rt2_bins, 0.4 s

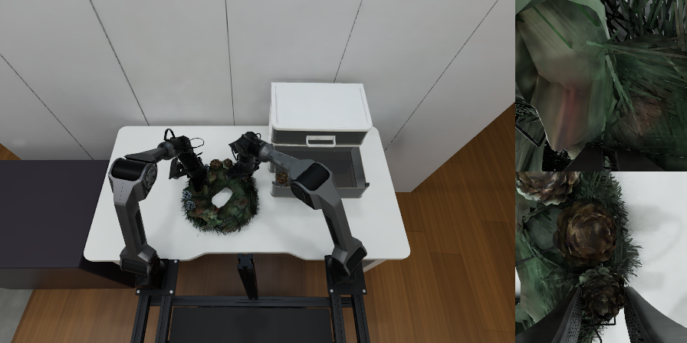R 337 0 96, 4 4 -100, 51 -86 -2, 29. L 317 153 51, -22 -33 -92, 96 9 -27, 2. Camera -184 -22 1040, 49 -2 -87, -2 -100 1

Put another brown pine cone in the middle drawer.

0 128 128 126 127 129 128 255 128 128 128 128 128 128 247
